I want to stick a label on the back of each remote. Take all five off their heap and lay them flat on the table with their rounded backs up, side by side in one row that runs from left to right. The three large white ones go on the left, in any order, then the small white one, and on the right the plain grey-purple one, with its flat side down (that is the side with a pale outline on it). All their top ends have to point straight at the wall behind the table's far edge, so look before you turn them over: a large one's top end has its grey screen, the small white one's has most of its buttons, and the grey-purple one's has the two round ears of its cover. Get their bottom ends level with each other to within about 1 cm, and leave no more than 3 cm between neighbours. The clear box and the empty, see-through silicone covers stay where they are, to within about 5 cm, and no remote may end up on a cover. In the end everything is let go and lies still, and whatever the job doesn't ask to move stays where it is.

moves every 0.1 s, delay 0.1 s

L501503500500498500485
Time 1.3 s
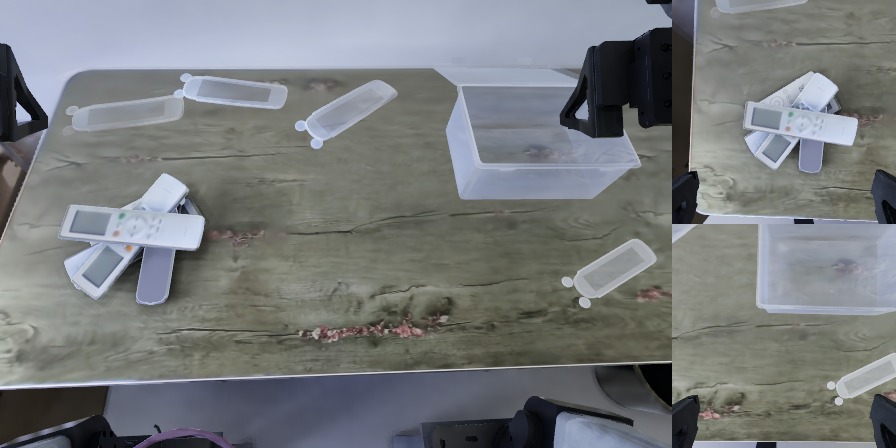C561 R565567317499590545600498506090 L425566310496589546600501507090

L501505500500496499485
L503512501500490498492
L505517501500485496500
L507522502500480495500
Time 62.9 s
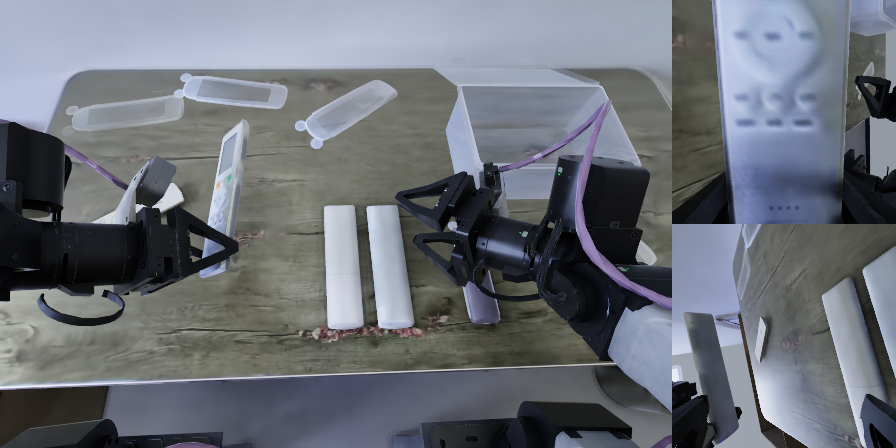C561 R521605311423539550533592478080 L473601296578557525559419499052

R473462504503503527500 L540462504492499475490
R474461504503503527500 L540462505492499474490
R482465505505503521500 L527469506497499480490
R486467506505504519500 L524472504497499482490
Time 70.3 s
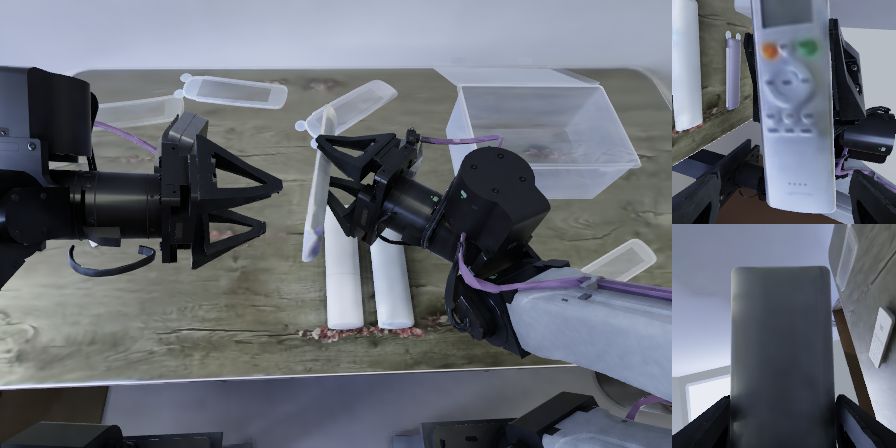C561 R496592321418511556500598480052 L482586302592536519535407508066

R495535494500495472490 L469527501516506521500
R497537495500496471490 L468526505517505522500
R498537495500496471490 L467526508517505522500
R498536494501496471490 L467526511517504522500
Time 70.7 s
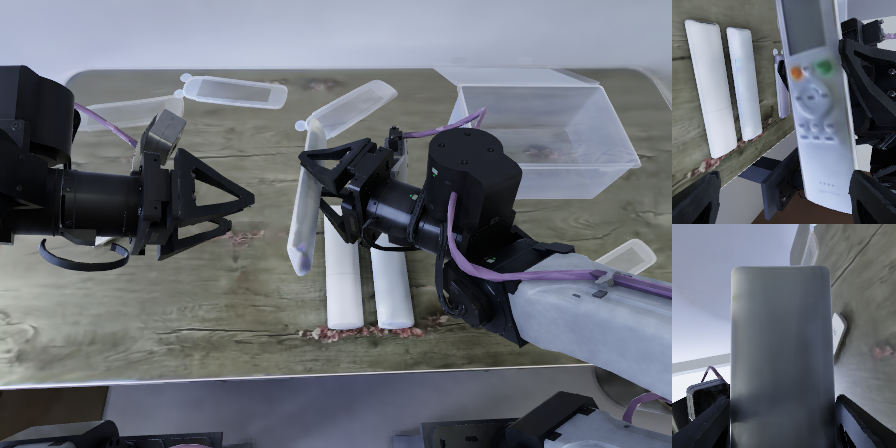C561 R493599320421533552528594483052 L471594305582552523555418489066

R499535494501496471490 L466526513517504522500
R500535495501496471490 L466525514517504522500
R501537495501497470490 L465524516517504522500
R501539496500497470490 L464524517515506522500
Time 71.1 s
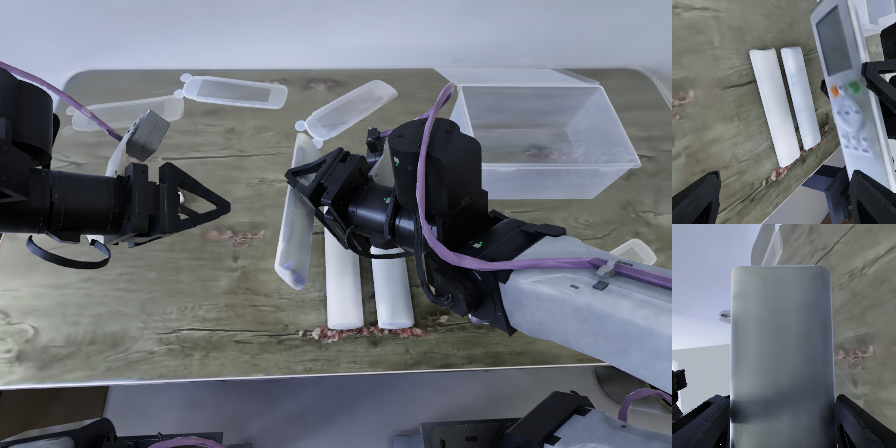C561 R490603319428547551549586489052 L463601309572562529569432476066

R502541495500497469490 L464525517513509522500
R504540496500497469490 L464524517510513521500
R505538496500498470490 L465523517508516521500
R505537496500498470490 L465522515506519521500
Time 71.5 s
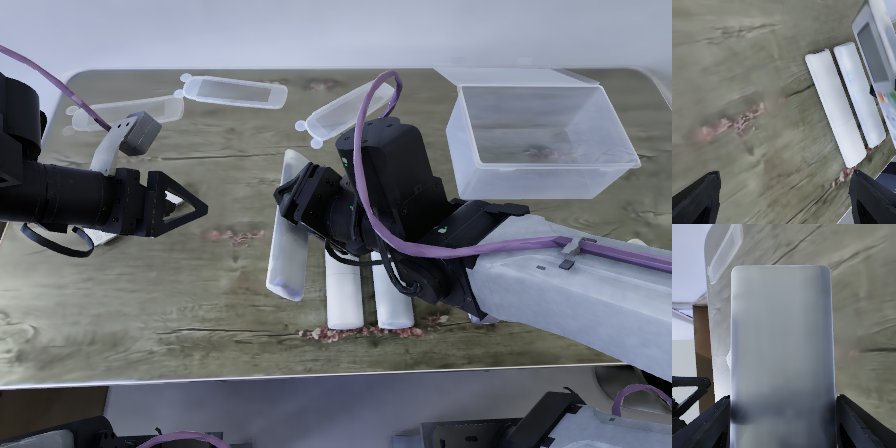C561 R488611318441564549571571494052 L453608316561573531578451461066

R506537496500498469490 L466523511503520521500
R506537496501498469490 L466524507501520520500
R508536496501498469490 L467525505500520520500
R509537495501498469490 L466525504499520520500
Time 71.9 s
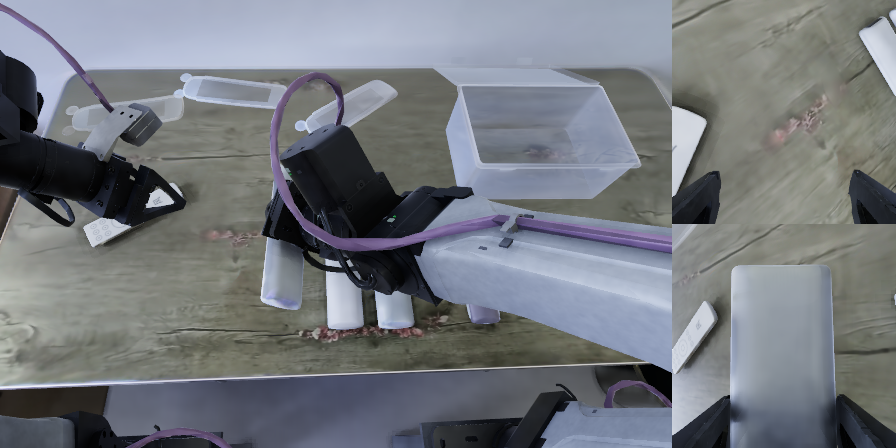C561 R485619317459577548588547500052 L441615323548584523576473441066

R510536496501498469490 L466525504499519520500
R511535496501499470490 L467523504498518518500
R513533496501500473490 L471521502498516516500
R515530497501500476490 L475518501498513514500
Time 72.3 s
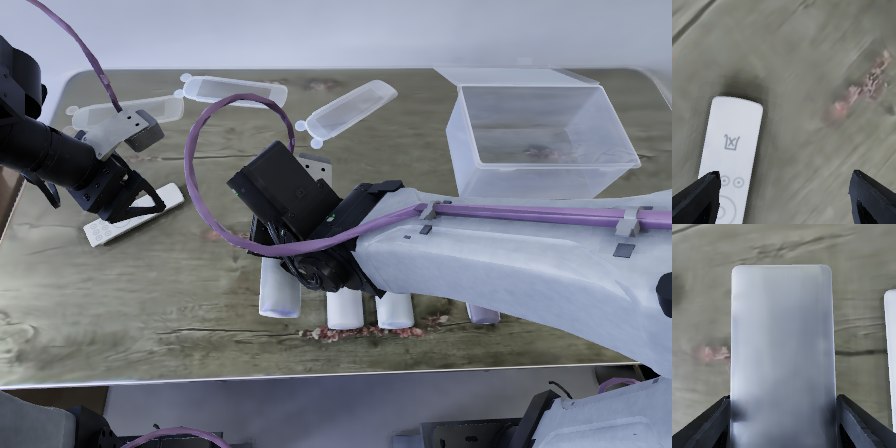C561 R484625316474583549596528504052 L433621327536591518569487428066

R517524497500501482490 L483513496497509509500
R516523498500501484490 L485510497497507507500
R514522498499501485490 L486509499498506506500
R512523497499501486490 L487510499497505505500
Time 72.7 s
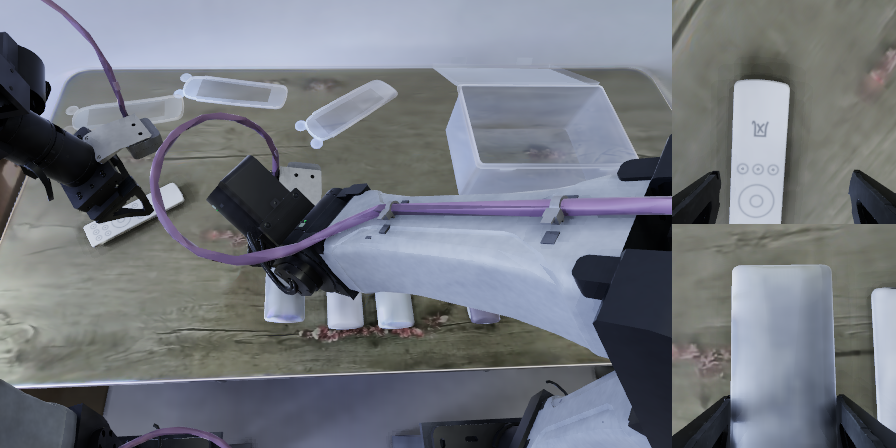C561 R484629316484585550599516505052 L429624329528595515561495421066

R512522497499501486490 L488510497497504504500
R513521496499501487490 L489510498497503504500
R513519497499501489490 L491508497498501503500
R513519497499501489490 L492507497498501502500
